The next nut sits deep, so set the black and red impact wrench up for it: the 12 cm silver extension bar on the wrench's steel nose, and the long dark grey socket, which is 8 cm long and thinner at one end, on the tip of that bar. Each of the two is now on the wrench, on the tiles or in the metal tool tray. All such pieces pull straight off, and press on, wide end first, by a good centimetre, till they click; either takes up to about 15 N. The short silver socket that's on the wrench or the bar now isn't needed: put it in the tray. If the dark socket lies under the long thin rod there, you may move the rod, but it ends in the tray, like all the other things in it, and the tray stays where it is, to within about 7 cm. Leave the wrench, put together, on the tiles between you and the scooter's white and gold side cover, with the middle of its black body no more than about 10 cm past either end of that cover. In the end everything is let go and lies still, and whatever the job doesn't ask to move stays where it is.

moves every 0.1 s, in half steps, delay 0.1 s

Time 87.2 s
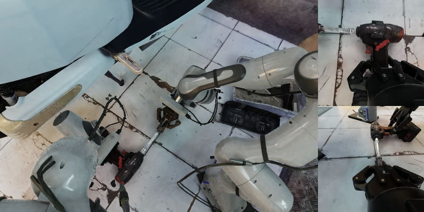C566 R499732320453563438421500561023e609611320 L447733287536590476446499416057e455582234

R451490435494506504490 L499500504
R445490428492506503490 L500500506
R442488425492506503490 L500500506
R443486432492506503490 L502500512
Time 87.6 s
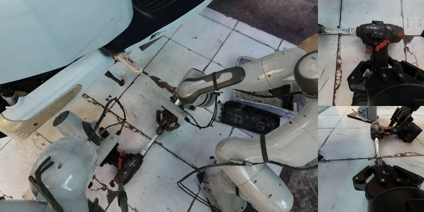C566 R498732317452563439421499562023e609611320 L447733286535590475444499417057e455581234

R444486436492506503490 L505500515502494501490e506504500
R458486459492504503490 L507500520502492501490
R466486473493504501490 L507500520502492501490
R473488482495504502490e493502508 L507500520502492501490
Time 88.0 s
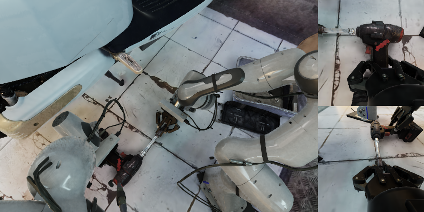C566 R498733316452564440422499562023e608610320 L446733285535590474444499417057e454581234

R478488491e491500505 L507500520502492501490
R484490498497502501490 L507500520502492501490
R488492504 L507500520502492501490
R491494507 L507500520502492501490
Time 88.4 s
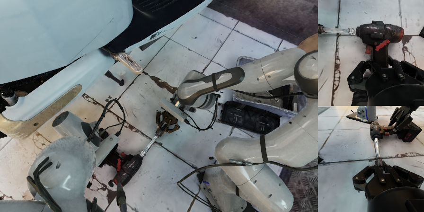C566 R498732316451563440422500563023e608610320 L446733285535590474444499417057e454581234

R490494509 L507500520502492501490
R495494513 L507500520502492501490
R497494518 L507500520502492501490
R499496523 L507500520502492501490
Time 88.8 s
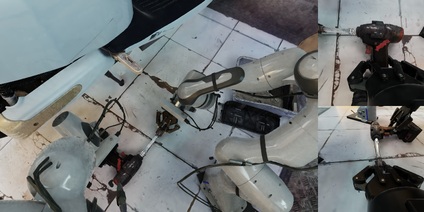C566 R498732316451563439422500563023e608610320 L446733285535590474444499417057e454581234

R500496526 L507500520502492501490
R499496523 L507500520502492501490
R497498523 L505500519501494503490
R498498521 L505498519501494503490
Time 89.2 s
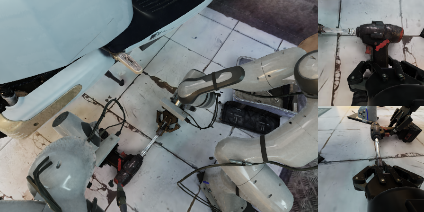C566 R499732316452562439422500562023e608610320 L447733285536590475444499417057e455581234

R497498518 L503498519501494503490
R497498518 L503498519
R497498514 L501500518
R498498510 L498498516
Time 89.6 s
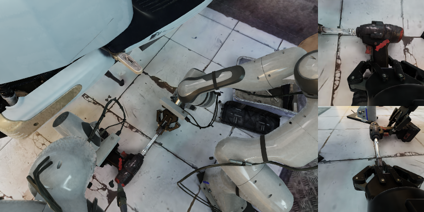C566 R499732318451563439422500563023e608610320 L447733285536590475446499416057e455581234

R496498505 L496498516
R495498502 L494498515
R496498500 L493498512
R496498500 L493498512
R496498500 L493498512
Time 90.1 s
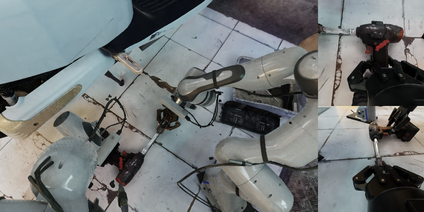C566 R499732319451563439422500563023e608610320 L448733286536590476447499415057e455581234

R494498498 L494498510
R495498496 L494498509
R495500496 L494498509
R495500496 L495498507
R495500496 L495498507
R495500496 L495498507
R495500496 L495498507
R495500496 L495498507
R495500496 L495498507
R495500496 L495498507
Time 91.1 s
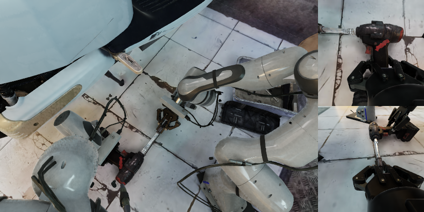C566 R499732319451563440423500563023e608609320 L448733287536590476446498416057e456582234

R496500494 L496498505
R496500494 L496498505
R496500494 L496498505
R496500494 L496498505
R496500494 L496498505
R496500494 L496498505
R496500494 L496498505
R496500494 L496498505
R496500494 L496498505
R501500498 L496498505
R505500504 L496498505
R508500507 L496498505
R511500511 L496498505
R511498511 L496498505
R511500511
R511500509
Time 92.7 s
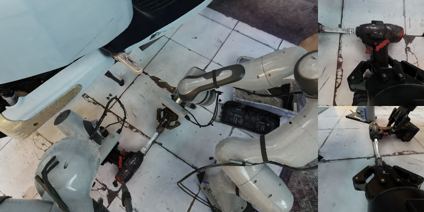C566 R499732320450563440423500564023e608610320 L447733288535591476446498416057e456582234

R512500507
R513500505 L502500494
R513500505 L502498494
R513500505 L502500494
R513500505 L502500494
R514500503 L502500494
R514500503 L502500494
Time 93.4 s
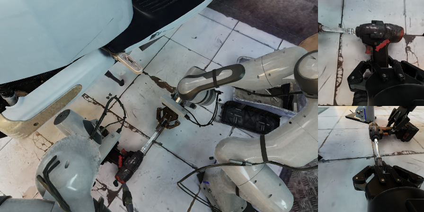C566 R498731321450563440423499564023e608610320 L447733288535591476446498416057e457582234

R512502503 L502500494
R512502503 L500500494
R509502504 L498500495
R507502503 L498500495
